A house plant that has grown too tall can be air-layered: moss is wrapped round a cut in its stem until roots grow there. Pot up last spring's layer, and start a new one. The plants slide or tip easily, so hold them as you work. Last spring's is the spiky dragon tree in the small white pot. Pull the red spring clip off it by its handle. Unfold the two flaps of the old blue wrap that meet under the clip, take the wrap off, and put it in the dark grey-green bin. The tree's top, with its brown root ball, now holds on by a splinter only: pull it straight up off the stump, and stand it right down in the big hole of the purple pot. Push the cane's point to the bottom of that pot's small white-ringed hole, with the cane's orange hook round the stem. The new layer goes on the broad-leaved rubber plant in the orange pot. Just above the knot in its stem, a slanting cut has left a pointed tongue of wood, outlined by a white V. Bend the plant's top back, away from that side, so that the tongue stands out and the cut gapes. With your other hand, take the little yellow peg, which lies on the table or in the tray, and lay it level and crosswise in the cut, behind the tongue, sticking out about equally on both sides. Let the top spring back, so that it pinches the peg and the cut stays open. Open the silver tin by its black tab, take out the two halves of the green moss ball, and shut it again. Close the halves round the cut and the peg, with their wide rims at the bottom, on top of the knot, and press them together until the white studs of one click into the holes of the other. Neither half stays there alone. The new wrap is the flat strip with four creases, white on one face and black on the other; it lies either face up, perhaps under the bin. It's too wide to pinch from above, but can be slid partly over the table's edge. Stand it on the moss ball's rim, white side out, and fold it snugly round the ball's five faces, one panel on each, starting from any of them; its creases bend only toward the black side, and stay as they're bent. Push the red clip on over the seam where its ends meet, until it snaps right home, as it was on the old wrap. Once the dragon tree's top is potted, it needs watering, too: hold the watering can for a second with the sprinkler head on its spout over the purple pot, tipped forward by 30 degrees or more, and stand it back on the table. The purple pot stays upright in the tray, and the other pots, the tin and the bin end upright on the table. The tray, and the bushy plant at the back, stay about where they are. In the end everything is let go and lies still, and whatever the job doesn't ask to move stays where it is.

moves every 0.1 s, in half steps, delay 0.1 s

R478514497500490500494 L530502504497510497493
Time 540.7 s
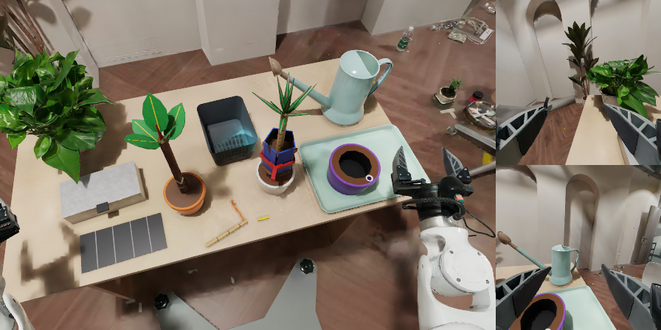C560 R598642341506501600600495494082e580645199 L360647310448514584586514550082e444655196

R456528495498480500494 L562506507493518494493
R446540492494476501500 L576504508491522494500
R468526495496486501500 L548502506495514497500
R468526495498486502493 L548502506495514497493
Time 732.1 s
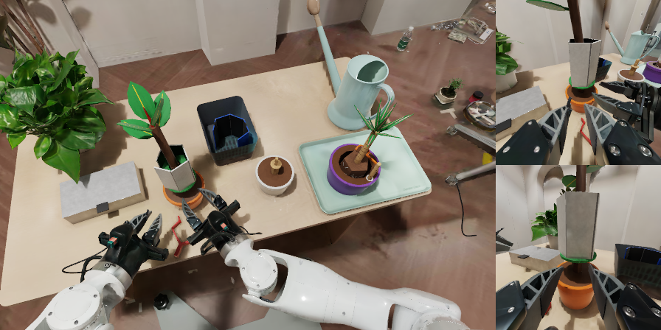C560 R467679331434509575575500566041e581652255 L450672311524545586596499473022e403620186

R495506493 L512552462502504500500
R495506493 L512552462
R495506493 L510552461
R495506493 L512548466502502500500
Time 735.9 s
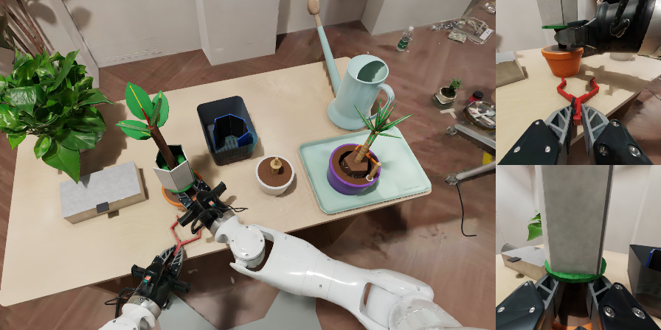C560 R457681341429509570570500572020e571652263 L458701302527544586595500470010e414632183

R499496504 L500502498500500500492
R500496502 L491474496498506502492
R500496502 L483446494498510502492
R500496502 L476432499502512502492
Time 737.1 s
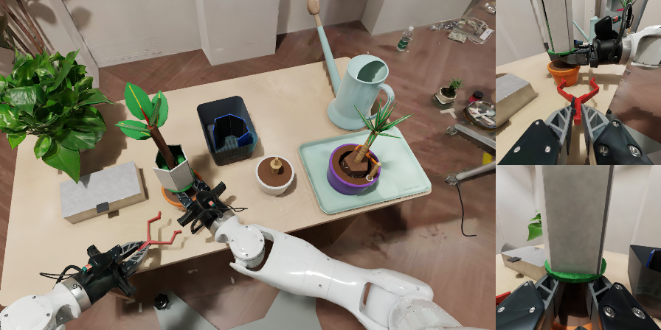C560 R457681342429509569570500572020e571652263 L438686301562546564571501430010e396612194

L452462551503530495491
L466468544505520497491
L476466544504512499491
L486458546500514498491
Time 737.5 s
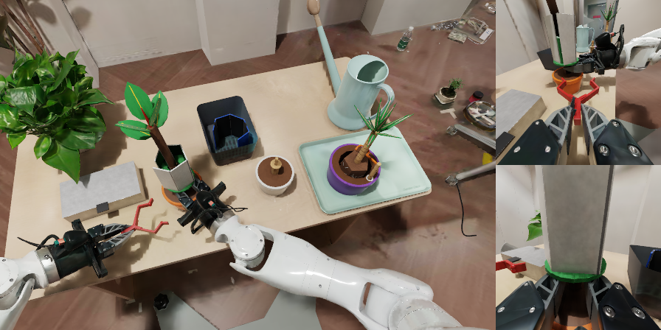C560 R457681342429509570570500572020e571652263 L432679309573543553558500419010e397619203

L487448552502514498491
L490464539502508498491
L494474529500506498491
L496476526500506500492
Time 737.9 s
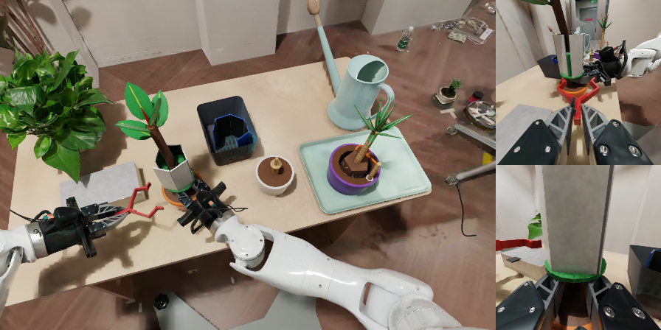C560 R457681342429509570570500572020e571652263 L430672317578542547552500415010e397622212

L496472528502504500491
L497478522500504500491
L499484516500504498491
L499486514
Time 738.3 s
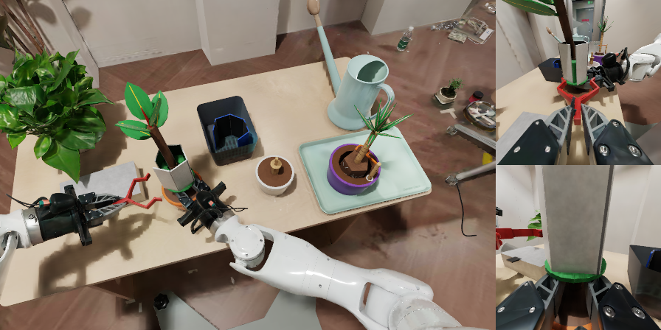C560 R457681342429509570570500572020e571652263 L430667322579541545549500413010e398623217

L497490512500502500491
L500490510
L500490510500504500491
L500490510
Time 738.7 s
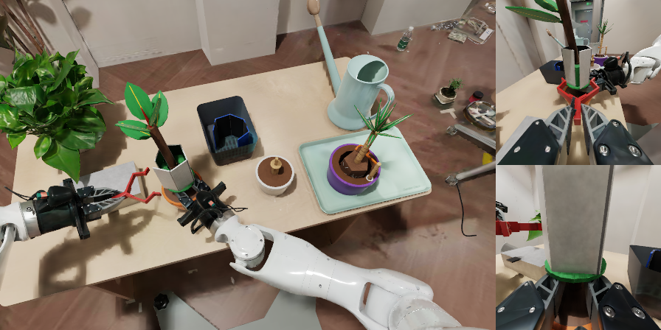C560 R457681342429509570570500572020e571652263 L430665323580541543548500412010e398624219

L498492508
hold
Le495492503
Le495492503
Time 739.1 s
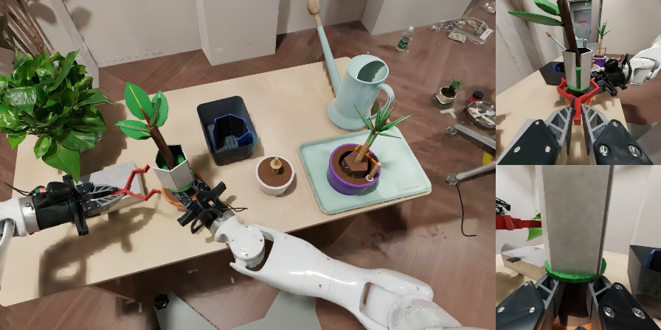C560 R457681342429509570570500572020e571652263 L430664325581540543547500412010e398624221

hold
hold
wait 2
L509502514500504500491
L519504527500508500491
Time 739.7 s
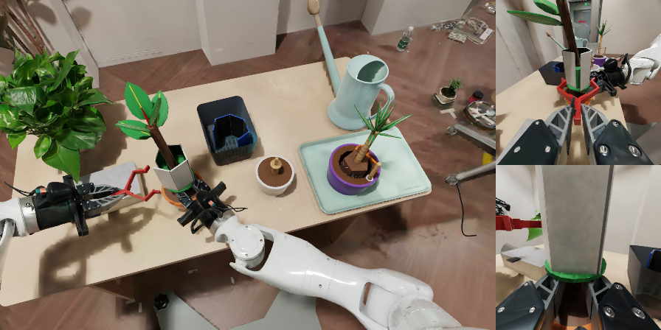C560 R457681342429509570570500572020e571652263 L429664325581541542547500411010e399624222

L531502529500508498491
L530502523
L532502515
L532502513
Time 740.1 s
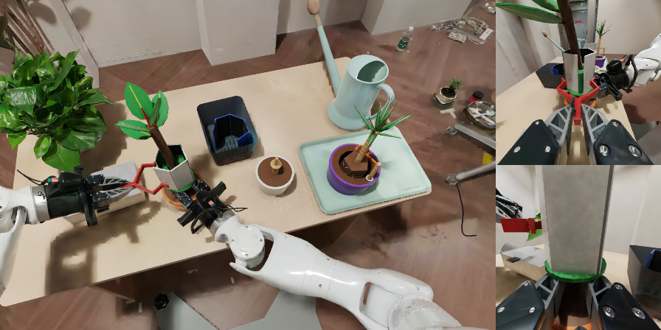C560 R457681342429509570570500572020e571652263 L435664330582541540544500410010e400625228

L534500514e500496510
L534500514e499494512
L532500511
L528500510
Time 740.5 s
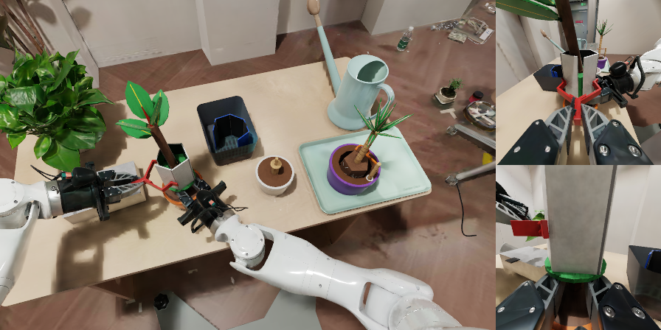C560 R457681342429509570570500571020e570652263 L440664333582541540544500410010e401625229

L527500508
L523498507
L523498507
L521498507
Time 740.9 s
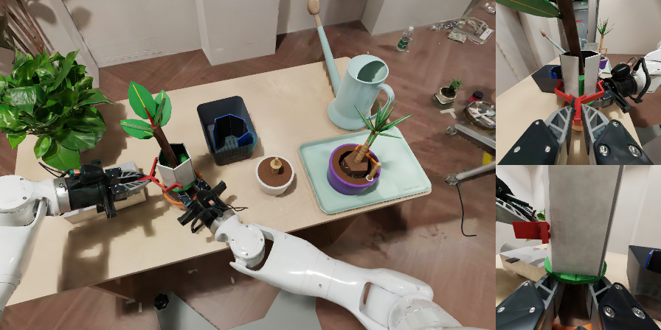C560 R457681342429508570570500572020e570652263 L444664334582541540544500410010e401626230

L520500504
L519500506
L517500506
L511498505
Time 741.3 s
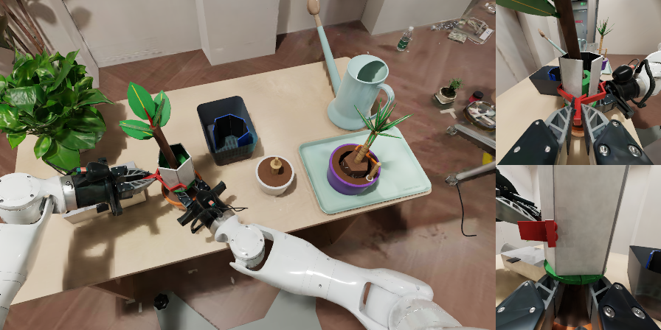C560 R457681342429508570570500572020e570652263 L446665335582541540543500410010e402627231

L506498501
L506498501
L506498501
L504498501
L504498501
L504500501
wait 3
L505500497500498500491
L507500495500494500491
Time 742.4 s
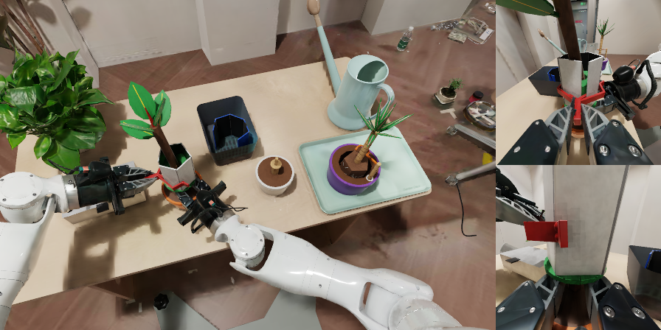C560 R458681342429508570570500571020e570652263 L447664336582541540544500410010e402627230

L508500492500492500491
L510500492500492500491
L510498490500492500491
L510498490500494500491
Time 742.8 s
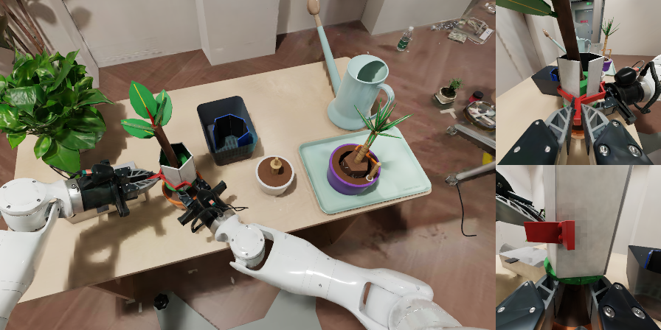C560 R458681342429508570570500571020e570652263 L448664335579541546550500414010e401627227

R499502496 L508498492
L504498493
L503500495
L505500495
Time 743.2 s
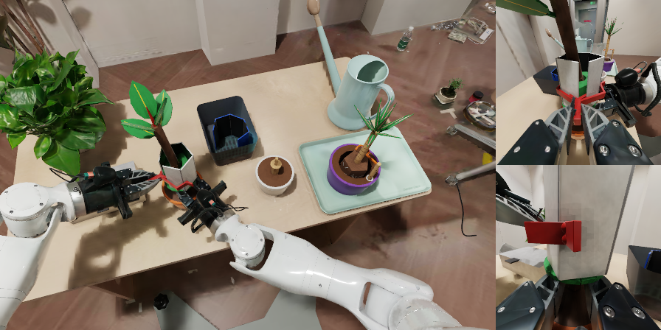C560 R458681342429508570570500571020e571652263 L449664335578541547552500414010e401626225

L505500495
L505500495
L503500495
L503500495
L503500495
L505500495
L505500497
L503500497
L503500495
L496500491
L486500487
L481500486
L476500487
R505502505 L470500487
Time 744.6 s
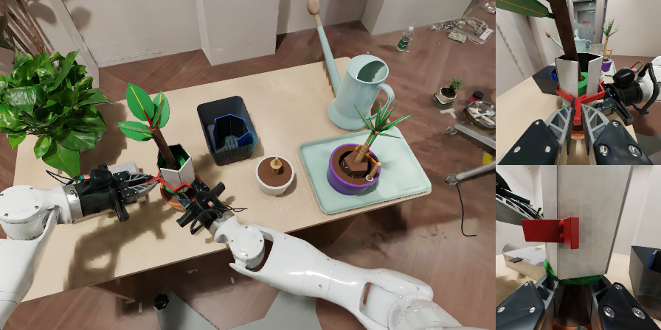C560 R457681341428508569569500572020e570652263 L447664332579540546550500414010e400626224

R505502507 L468502487
R505500507 L466502488
R505500505 L466502488
R505500505 L464502488
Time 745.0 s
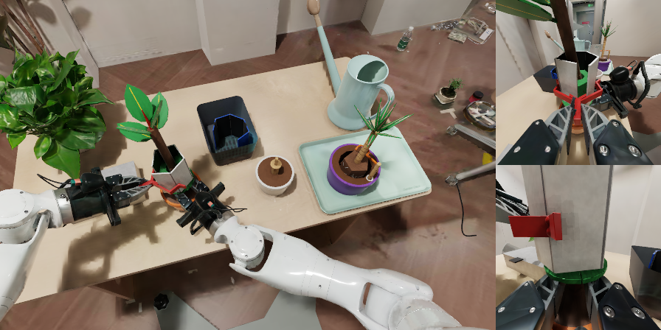C560 R457681341428508569569500572020e570652263 L443664330580540546550500413010e399624222

R503500505 L464504488
R503500505 L465506490497496503492
L479506493
R495500493 L481504494
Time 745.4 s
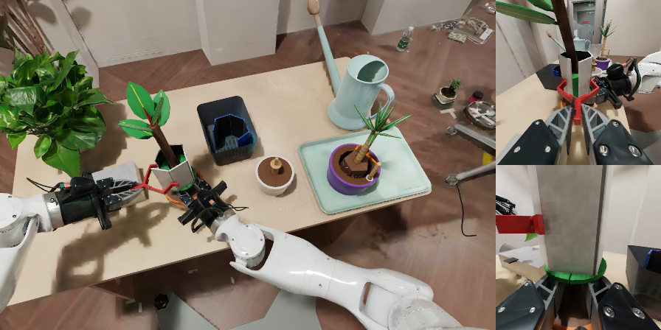C560 R458681343429509570571500571020e570652263 L439664328579540546551500414010e398623220

R495500493 L479504493
R495500495 L475504493
R497500495 L475502493
L479502493
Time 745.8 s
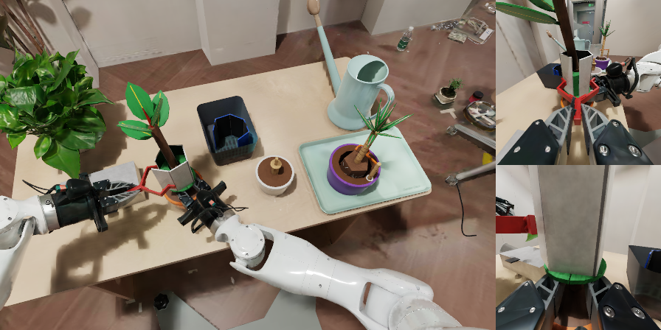C560 R457681342429509570570500571020e571652263 L437664327579540546550499414010e398622220

L484502497
L488504499
L490502500
L490502500
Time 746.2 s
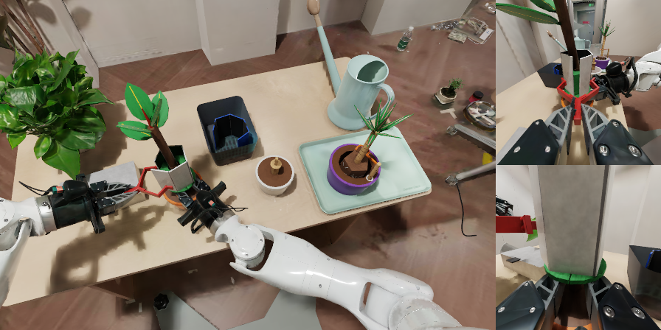C560 R457681342429509570570500572020e571652263 L436664326579540546551499414010e397622219

L492502500
L496502501
hold
hold
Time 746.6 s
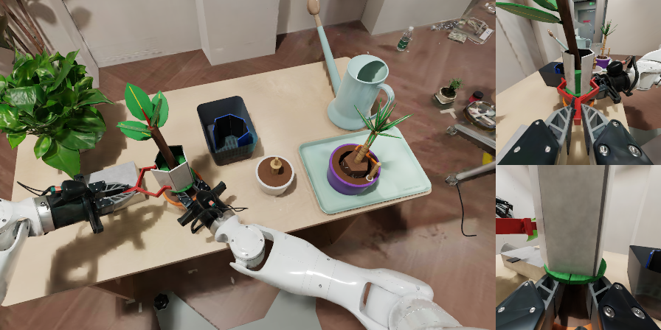C560 R457681342429509570570500572020e571652263 L436664326578541546551499414010e397622220

hold
L494500509
L488500518
L487500522500502500492
L489502522
L493500521
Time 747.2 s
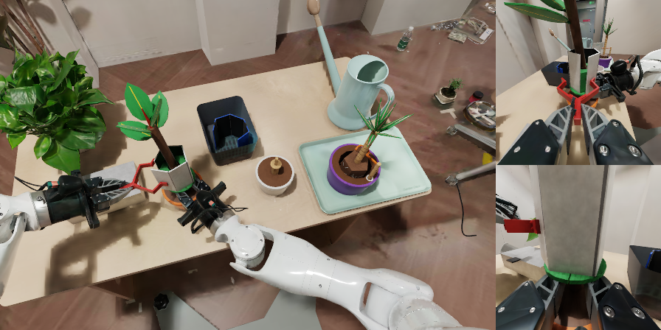C560 R457681342429509570570500572020e571652263 L432664330579542546550500414010e398623223

L496500520
L497500516
L497500516
L504502499
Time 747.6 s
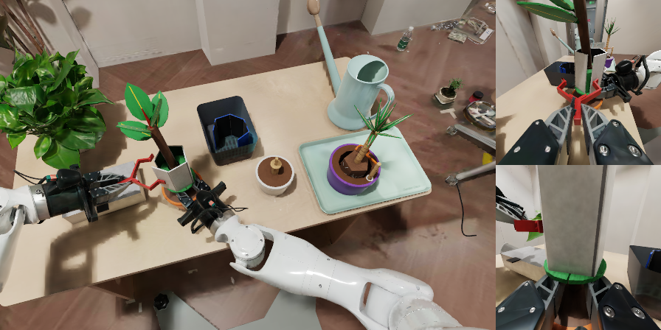C560 R457681342429509570570500572020e571652263 L431664333579542546551500414010e399623226

L514500485
L515500479
L509498488
L506500491
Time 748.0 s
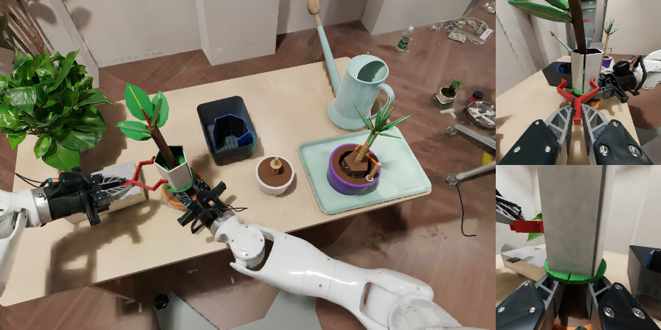C560 R457681342429509570570500572020e571652263 L433664330579542546550500414010e398623224

L506500489
L509500486
L509500486
L509500488
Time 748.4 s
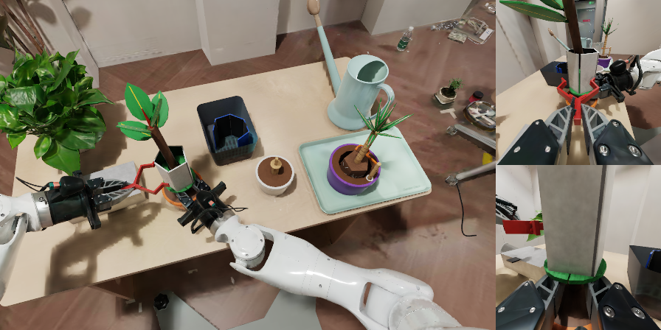C560 R457681342429509570570500572020e571652263 L434664328579542546551500414010e398622221

L506500491
L503498497
hold
hold
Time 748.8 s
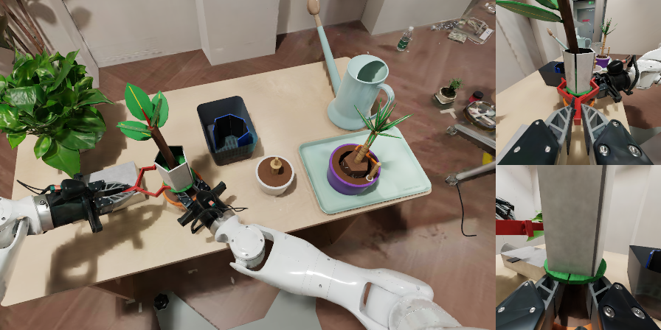C560 R457681342429509570570500572020e571652263 L435664327579542546550500414010e398623222

hold
L504500511500510500491
L506500522502520500491
L514500528502518498491
L517502524500510498491
L523502515
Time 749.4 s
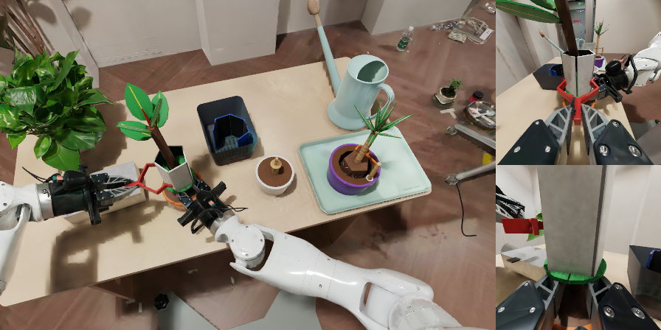C560 R457681342429509570570500572020e571652263 L437664331583541537541500409010e400624229

L526502512
L526502512
L530502511e500494510
L533500509e498494510
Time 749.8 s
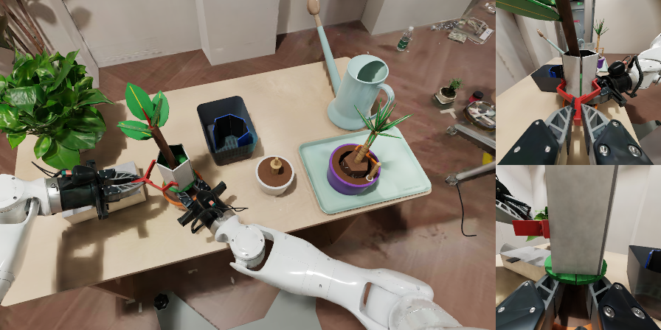C560 R458681342429509570570500571020e571652263 L441664333583541538541500409010e401625232

L529502506
L518500504
L520500502
L520500504
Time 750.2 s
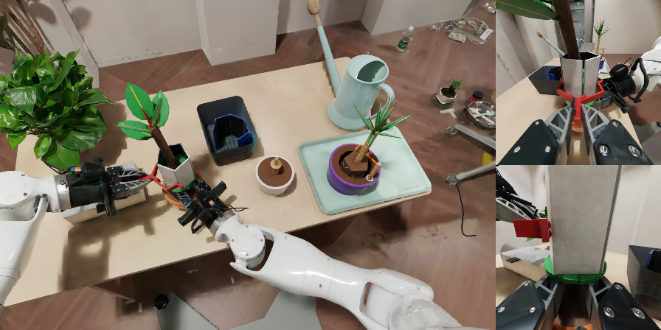C560 R457681342429509570570500571020e571652263 L444664335583541537541500409010e401625233

L520502504
L518502504
L517500506
L515500505
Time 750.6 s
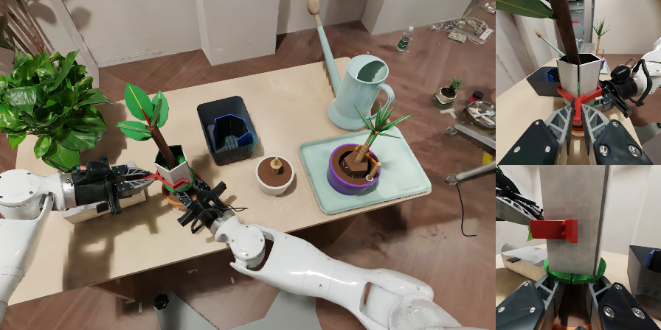C560 R457681342429509570570500572020e571652263 L446664335583541537540500408010e402625233

L510500502
L508500502
L508500502
L508500502
L508500502
L506500501
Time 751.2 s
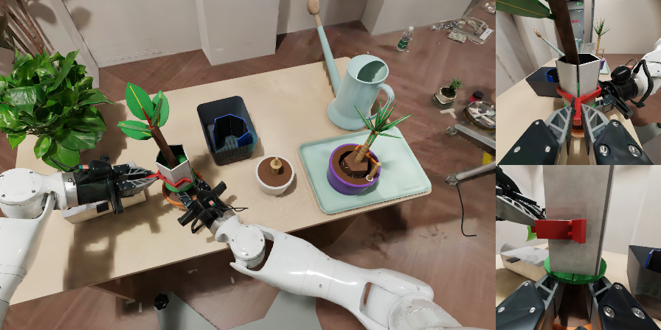C560 R458681342429509570570500571020e571652263 L447664336583541537540500408010e402625233

L504500501
L504500501
L504500501
L504500501
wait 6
L504500501500500500519
L504500501500500500519
L502500498500502500515
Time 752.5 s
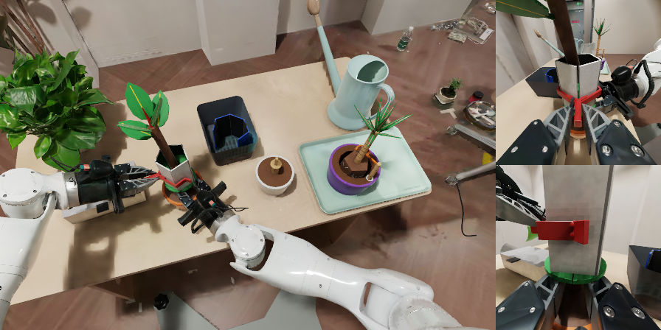C560 R457681341428509569569500572020e571652263 L448664336584541537540500408025e402625234

R503500505 L496500499
R503500505
R503500505
R503500505
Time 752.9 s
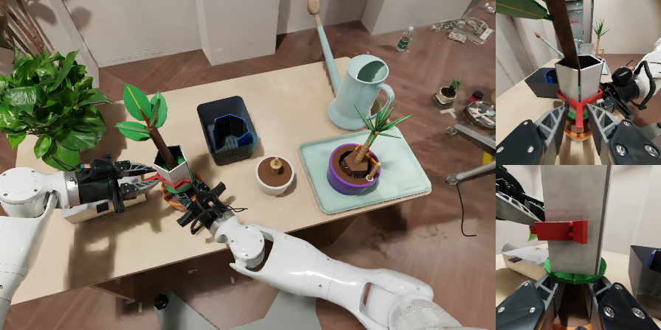C560 R457681341428509569570500572020e570652263 L448664336584541536540500408027e402625234

R503500505500502500522
R502500502500502500522
R502502500498500498519
R503514495
R505512497
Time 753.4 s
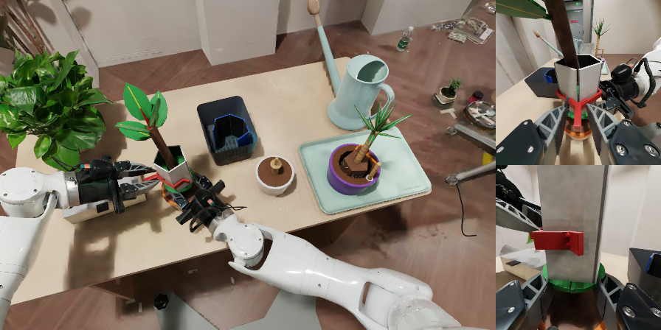C560 R457679342429508570570500571041e570652264 L448664336584541536540500408027e402625234

R502510498
R502508498
R502506498 L476488489
R500504498 L449476479
